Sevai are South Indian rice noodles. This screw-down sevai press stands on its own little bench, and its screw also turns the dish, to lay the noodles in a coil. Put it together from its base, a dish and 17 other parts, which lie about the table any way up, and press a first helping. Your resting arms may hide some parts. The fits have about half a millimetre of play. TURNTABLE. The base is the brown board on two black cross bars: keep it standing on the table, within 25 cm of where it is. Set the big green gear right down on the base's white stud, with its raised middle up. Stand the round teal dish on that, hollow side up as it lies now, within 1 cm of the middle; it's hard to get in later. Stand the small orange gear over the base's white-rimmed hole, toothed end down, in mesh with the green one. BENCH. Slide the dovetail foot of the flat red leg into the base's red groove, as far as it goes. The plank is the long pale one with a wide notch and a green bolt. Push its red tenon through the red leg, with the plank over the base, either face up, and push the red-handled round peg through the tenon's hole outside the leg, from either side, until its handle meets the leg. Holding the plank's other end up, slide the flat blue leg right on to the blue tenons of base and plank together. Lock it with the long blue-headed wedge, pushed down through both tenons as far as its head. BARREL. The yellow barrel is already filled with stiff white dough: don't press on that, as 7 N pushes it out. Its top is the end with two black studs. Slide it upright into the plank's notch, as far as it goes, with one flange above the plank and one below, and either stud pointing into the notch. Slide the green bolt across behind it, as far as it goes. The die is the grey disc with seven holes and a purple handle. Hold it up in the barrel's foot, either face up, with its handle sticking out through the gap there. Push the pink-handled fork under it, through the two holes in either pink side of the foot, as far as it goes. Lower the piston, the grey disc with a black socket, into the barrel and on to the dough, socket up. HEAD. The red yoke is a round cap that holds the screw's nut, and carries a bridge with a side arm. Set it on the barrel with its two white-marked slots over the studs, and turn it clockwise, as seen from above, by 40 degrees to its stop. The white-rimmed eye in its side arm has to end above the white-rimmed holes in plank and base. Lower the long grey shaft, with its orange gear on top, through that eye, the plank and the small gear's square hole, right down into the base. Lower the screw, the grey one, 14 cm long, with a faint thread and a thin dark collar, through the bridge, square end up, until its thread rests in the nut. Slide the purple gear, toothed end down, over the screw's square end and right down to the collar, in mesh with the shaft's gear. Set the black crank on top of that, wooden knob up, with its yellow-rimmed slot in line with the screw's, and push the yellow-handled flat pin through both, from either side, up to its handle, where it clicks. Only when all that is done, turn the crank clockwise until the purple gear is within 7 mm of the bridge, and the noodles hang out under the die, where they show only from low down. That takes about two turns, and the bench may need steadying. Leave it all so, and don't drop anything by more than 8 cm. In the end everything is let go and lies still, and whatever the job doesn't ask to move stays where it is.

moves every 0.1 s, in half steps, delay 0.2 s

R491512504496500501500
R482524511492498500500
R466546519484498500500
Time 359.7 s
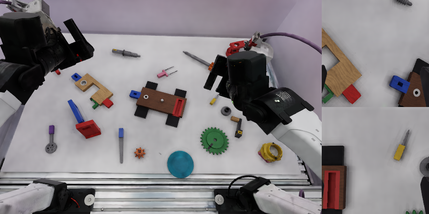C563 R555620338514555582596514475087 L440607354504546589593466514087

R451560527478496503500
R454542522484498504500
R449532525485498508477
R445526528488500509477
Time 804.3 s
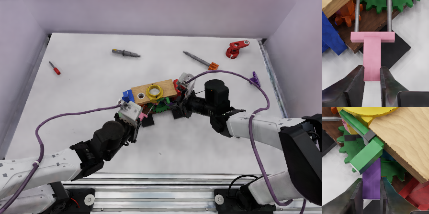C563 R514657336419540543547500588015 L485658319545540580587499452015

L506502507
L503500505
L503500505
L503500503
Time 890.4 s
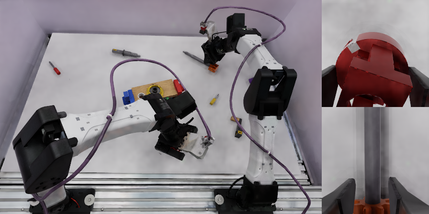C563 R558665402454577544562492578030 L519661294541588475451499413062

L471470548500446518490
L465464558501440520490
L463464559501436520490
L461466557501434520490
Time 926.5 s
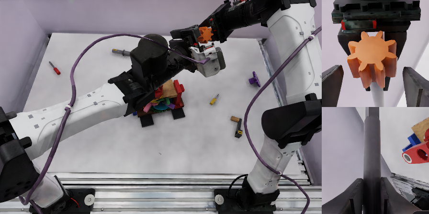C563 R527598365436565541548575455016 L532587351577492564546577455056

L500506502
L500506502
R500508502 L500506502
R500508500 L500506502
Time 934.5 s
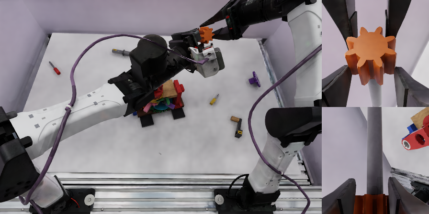C563 R534590360436565542548576456030 L532587351577491563545577455040

hold
hold
hold
hold
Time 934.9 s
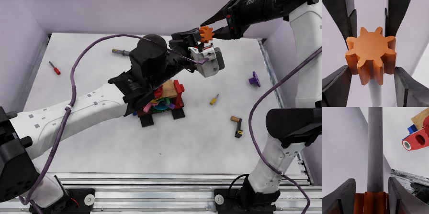C563 R534589360437564543548576457030 L532587351577491563546577455040

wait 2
R513510509
R527516518
R544528526503498495500
R560540533504498491500
R560562526509494477492 L487502489
R559580521510492467492 L473502476
R557592515514490455494 L452496479488500495490
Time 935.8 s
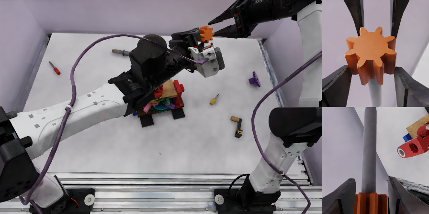C563 R541590363439564547550577459029 L532587351577491563546577455040

R564578507523490451500 L432472482480498486490
R567556506532488447500 L416440486471498476490
R574548507534490444500 L403440491464496472490
R576550514533490442500 L404460487456498472490
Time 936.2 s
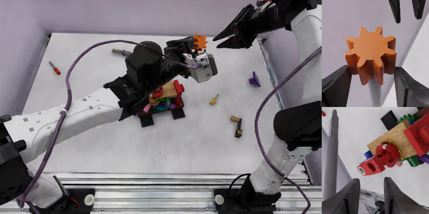C563 R549605363450574545564567462022 L527591350576495564546574451040

R576562516527490442500 L413486482448500474490
R579570518522490439500 L420504476444500475490
R580570517520490439500 L423512472442500475490
R580566517520490437500 L423512465442500473490
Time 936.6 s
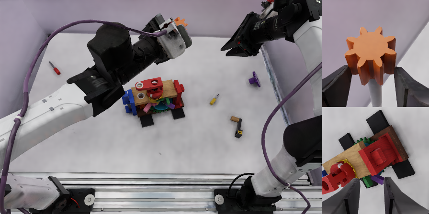C563 R558612362466578553581553474022 L511581350572493569559558444040

R582562515518488438500 L424508459443500471490
R582558515516490438500 L427506454443498471490
R582558515513490437500 L428510450445498468490
R582560515511490436500 L434514448445498470490
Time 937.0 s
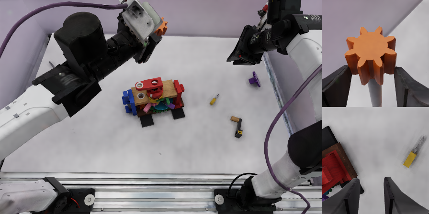C563 R568623362484581556593531481022 L499580348569500573568536436040

R582560515509490436500 L438518447447496470490
R582558515507490436500 L458536457455498478490
R582556515505492437500 L477556466465502484490
R581554513503492435500 L492556477475504492490
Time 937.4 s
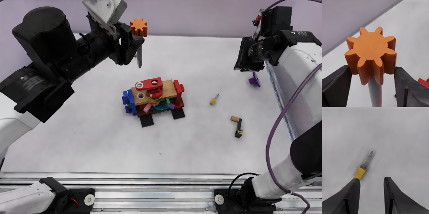C563 R578633363504581558599505487022 L488578343566504575574512434040

R581554513501492436500 L499544486483504496490
R581554511498494435500 L500514490491504496490
R579558511494494435500 L500500490495504495490
R580564509490496434500 L500500490495504497490
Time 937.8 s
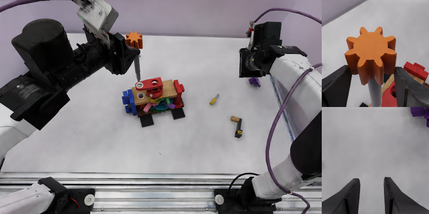C563 R589642363523578558597478492022 L486586340565510575575503434040

R579572509487496437500 L500500490
R559562506488498451500 L500500492
R554558503487500456500 L498500492
R550546504488500462500 L499500494
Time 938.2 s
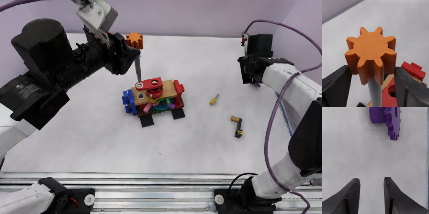C563 R598649363541571557588453496022 L486586340566510574574501433040

R548546505489502464500 L497500497
R541548498487502470500
R535546500488504478500
R532542503492504483500
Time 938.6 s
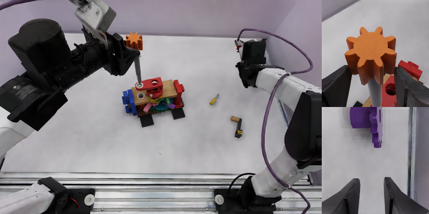C563 R604654365550565556579439500022 L486585339567510573574500433040

R530538503493504489500
R528540503494504491500
R525538502492504494500
R523538502492504494500
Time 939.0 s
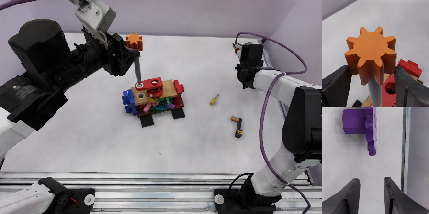C563 R607656366554563556576435501022 L486586339567511573574500433040

R521540503492504494500
R519534503495504495500
R515526502495504495500
R513520501497504497500
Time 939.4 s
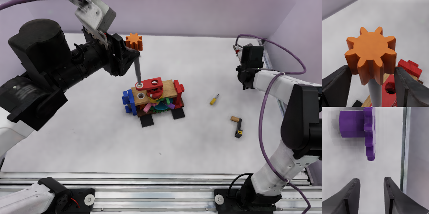C563 R609659367555563555575434502022 L486586339567511573574500433040

R511520501497504497500
R510520500497504497500
R510520500495504497500
R510518498495504497500
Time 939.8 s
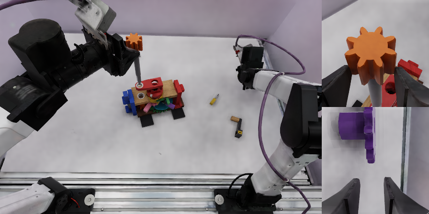C563 R609659367555563555575434501022 L486586339567511573574500433040

R508512498
R504500501
R503492503
R501492504
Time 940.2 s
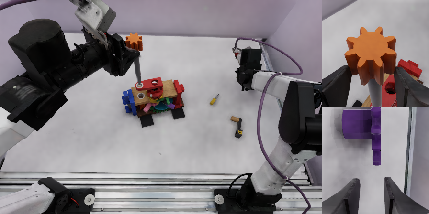C563 R610663367556564552574433502022 L486586339567511573574500433040

R499494502
hold
hold
hold
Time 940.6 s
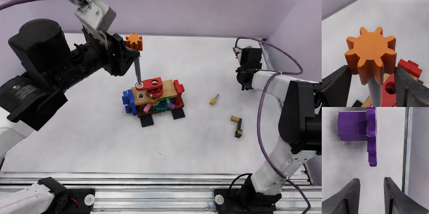C563 R610662367557563553574433501022 L486586339567511573574500433040

L501500504502498500490
L499502506503498497490
L499506506
L501512506
L501518504
L501518504
L501514504
L501510504503498497490
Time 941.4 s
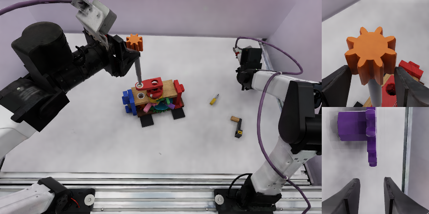C563 R611662367557563553574433501022 L486587339567510574574500433040

L500516502
L500524502
L500534500
L500534500
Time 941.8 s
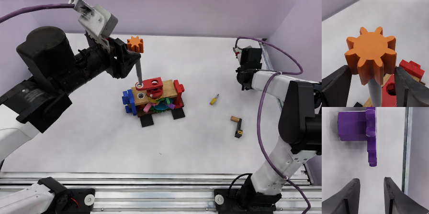C563 R611662367557563553574433501022 L486590340567509574574500433040

L500532500505500497490
L500530498505500497490
L500516498505500497490
L500508498505500497490
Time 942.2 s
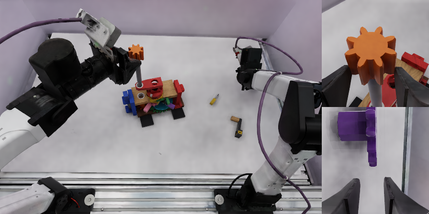C563 R611662367557563553574433501022 L486597340566511574575500433040

L500502498505500497490
L500508498
L499512496
L499514496502500500490
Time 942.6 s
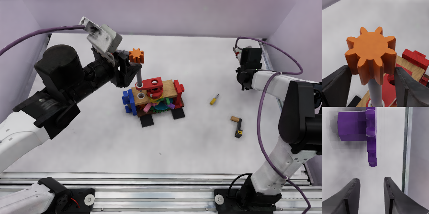C563 R611662367557563553574433501022 L486600340566510574575500433040

L499514496
L499508496
L499504496
hold
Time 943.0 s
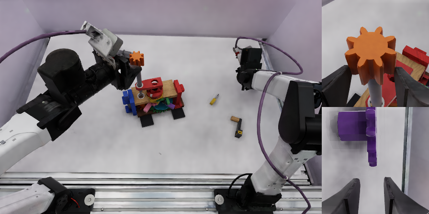C563 R611662367557563552574433501022 L486603340566511574575500433040

hold
hold
hold
L500496498
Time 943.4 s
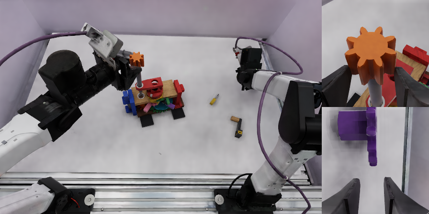C563 R611662367557563552574433501022 L486603340566511574575500434040

L500494498
L500496498
hold
hold
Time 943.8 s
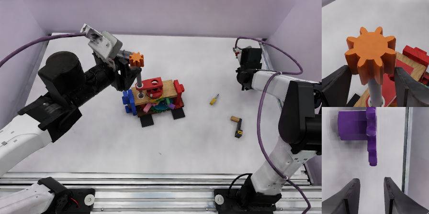C563 R611662367557563552574433501022 L486603340566509574575500434040

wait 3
L500500502
L500496502
L500496502
L500496502
L500496502
L500496502
L500496502
L500496502
L500496502
L500494502
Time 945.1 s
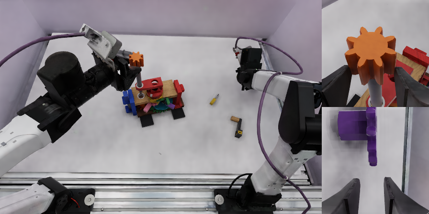C563 R611662367557563552574433501022 L486603340566509574575500434040

L501494504
L500496502
hold
L500504502
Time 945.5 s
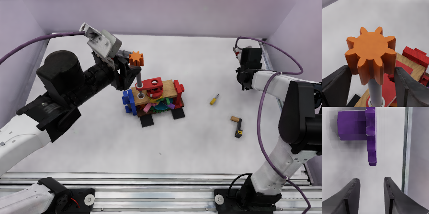C563 R611662367557563552574433501022 L486602340566509574575500434040

L500504502
L500504502
L500504502
L500504502
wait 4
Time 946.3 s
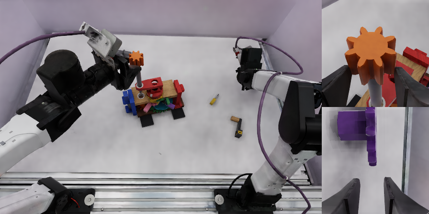C563 R610662367557563552574433501022 L486602340566509575575500434040

hold
L502502500
L500506500
L500510500
L500510500
L500510500
L500510500
L500510500
L500510500
L500510498
L501508498
L501506498
L501504498
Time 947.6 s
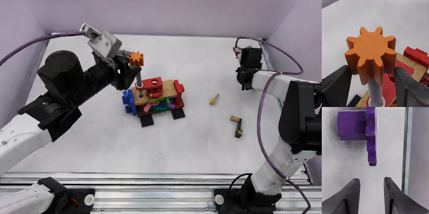C563 R610662367557563552574433501022 L485603340566509575575500434040

L501504498
L501504498
L501504498
L500504498
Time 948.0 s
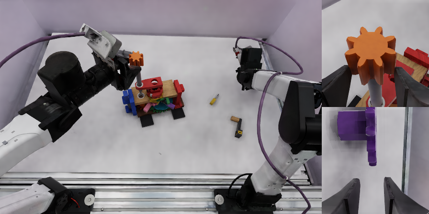C563 R610662367557563552574433501022 L485603340566509575575500434040

L500504498
L500504498
L501504498
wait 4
L500502502501500498490
L500508502505500497490
L502522501505500497490
L503528503505500497490
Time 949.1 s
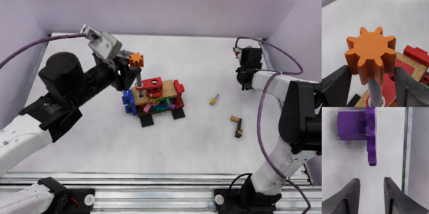C563 R610662367557563552574433501022 L485604340566509574575500434040

L503528505505500497490
L502528508505500497490
L503530505505500497490
L503528505507500494490
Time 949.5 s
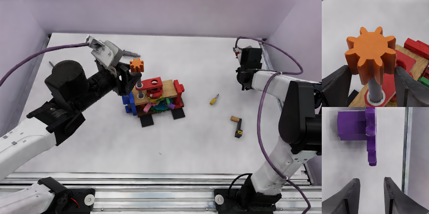C563 R610662367557563552574433501022 L485610340566510574575500433040

L503526505507502494490
L503522505507500494490
L503508505507502494490
L501502506507500494490
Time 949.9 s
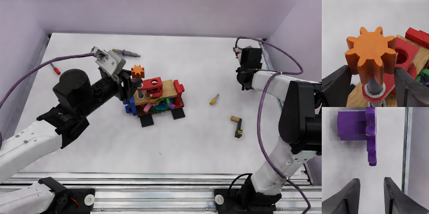C563 R610662367557563552574433501022 L485618340566510574574500433040

L501500504507500494490
L501504504505500497490
L501510504
L501510504501500498490
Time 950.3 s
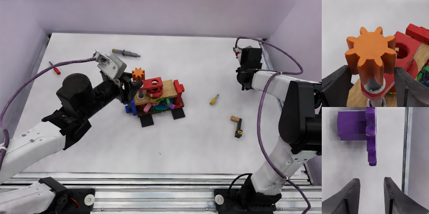C563 R610662367557563552574433501022 L486621340567509574574500433040

L500510502
L500508502500500498490
hold
L501498504
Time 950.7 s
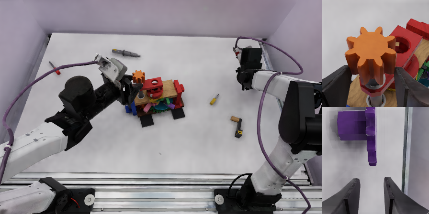C563 R610662367557563552574433501022 L486623340567510574574500433040

L501496504
L501496504
L501496504
L501496504
L499494504
L499494502
L500494502
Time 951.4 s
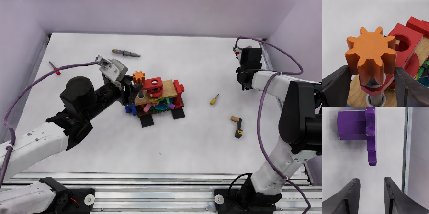C563 R610662367557563552574433501022 L486624340567510574574500433040

L500494500
L500496500
L500496500
L500496500
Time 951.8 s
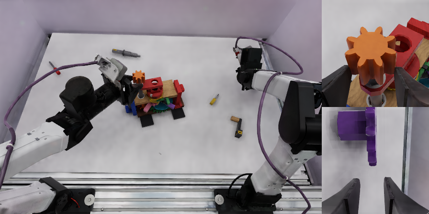C563 R610662367557563552574433501022 L486624340567510574574499433040

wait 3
L502500500504500499490
L502502501505500497490
L502510500
L502516500502500500490
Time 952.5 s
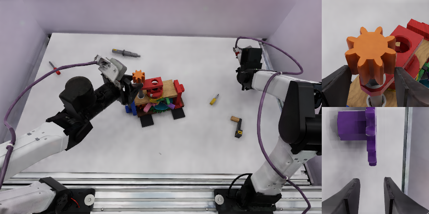C563 R610662367557563552574433501022 L486624340567509574574499433040

L502520500
L502526500497500503490
L502532500495500505490
L501532498493500506490
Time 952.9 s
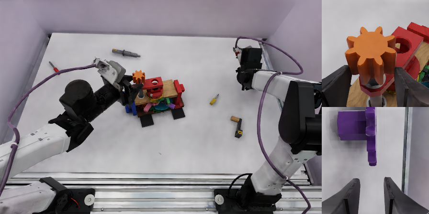C563 R610662367557563552574433501022 L486624340567505574574500433040

L500528498493500506490
L500522498495500505490
L500518498495500505514
L501518498495500505507
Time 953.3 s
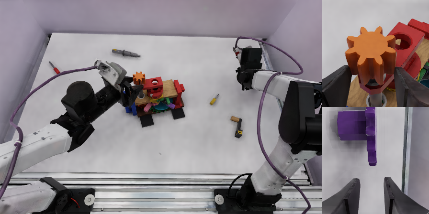C563 R610662367557563552574433501022 L486626340567506574574500433040

L501518498495500505507
L501518498495500505500
L498516499495500503500
L498514499
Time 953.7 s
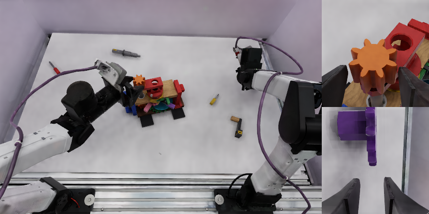C563 R610662367557563552574433501022 L486626340567506574574500433048

L498514499
L500512498
L500510498
L500508498
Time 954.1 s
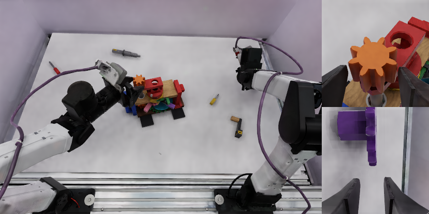C563 R610662367557563552574433501022 L486627340567507574574499433047

L500504498
hold
hold
hold
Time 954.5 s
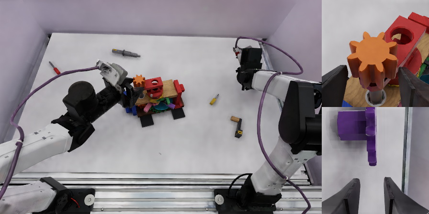C563 R610662367557563552574433501022 L486628340567509574574499433047

hold
L500498500500500500505
L500498500500500500505
L488496486
L477494473
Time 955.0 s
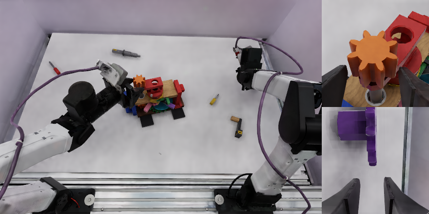C563 R610662367557563552574433501022 L486628340567509574574499433050

L461490458500500498500
L449478451501498496500
L448476472491494490500
L451488492478492485500
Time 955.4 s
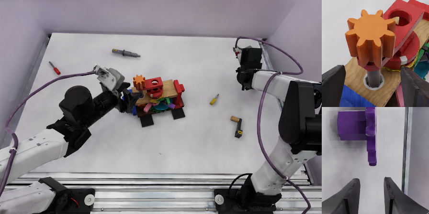C563 R610662367557563552574433501022 L482630336566511574574498433052

L456504515464490480476
L459514525455488476476
L467502535456486472482
L473494540457486469500
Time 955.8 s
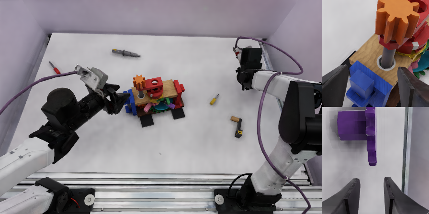C563 R610662367557563552574433501022 L473629334563514577578489439038

L476496545457484467500
L474500546457482467500
L478502551457480467500
L478502553459480467500
